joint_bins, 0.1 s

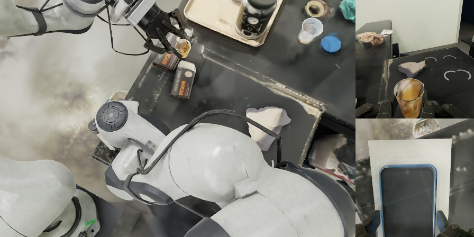R joints 22 29 34 -133 -35 152 13, 253 190 10, 0 0 -100, 95 -33 0, 87. L joints -106 -61 113 -112 -7 116 118, 546 168 176, -15 -91 -40, -97 21 -10, 39. Camera 159 -15 1009, 23 12 -97, 46 -89 0

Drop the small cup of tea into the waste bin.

125 125 131 127 131 126 126 255 128 128 128 128 128 128 128 113
